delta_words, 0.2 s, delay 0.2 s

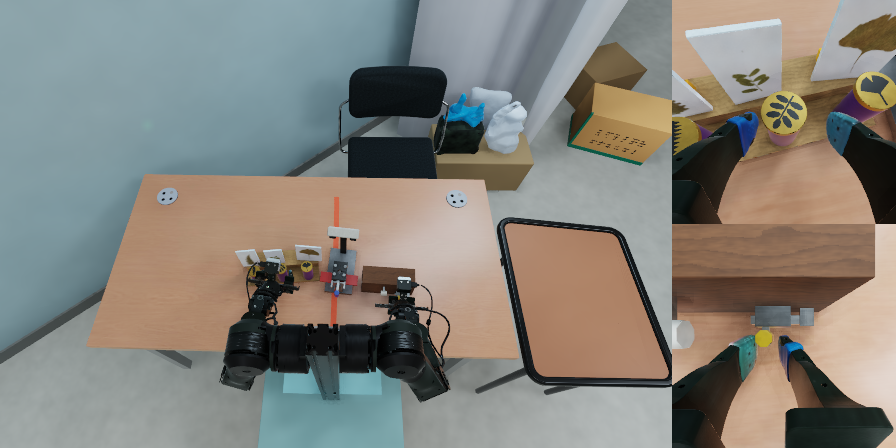R 198 1274 434, 4 82 57, 100 1 -8, 16. L -200 1219 517, 16 58 80, 98 -1 -19, 55. Camera 1311, -1 87 50, 100 1 0

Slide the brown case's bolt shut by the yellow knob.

R right 2 up 1 away 3 tipaway 0 close 16 L left 6 up 37 near 37 tipaway 1 open 1
